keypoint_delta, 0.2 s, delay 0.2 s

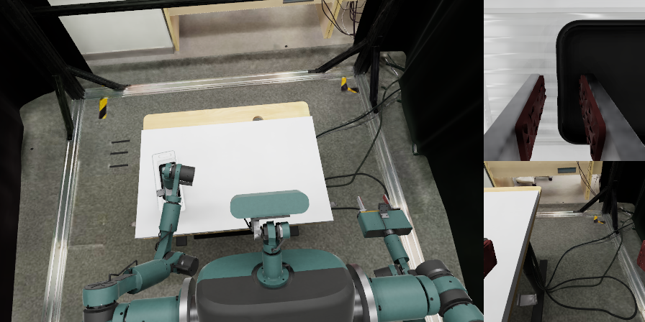R 451 1118 322, -8 39 92, 100 3 7, 86. L -319 1265 380, -17 98 -4, -21 0 98, 20. Camera 1288, -2 92 39, 100 2 0

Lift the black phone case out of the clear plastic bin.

L500503499504499481496499519
